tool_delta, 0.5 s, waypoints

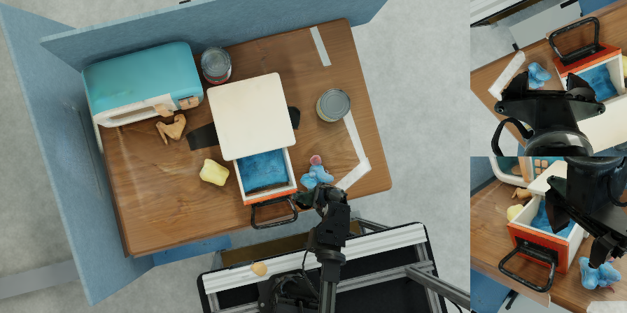R 153 942 -40, -12 99 4, -98 -13 14, 51. Camera 1071, 0 100 5, 100 0 0

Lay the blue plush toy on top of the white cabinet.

R459470558498493570500
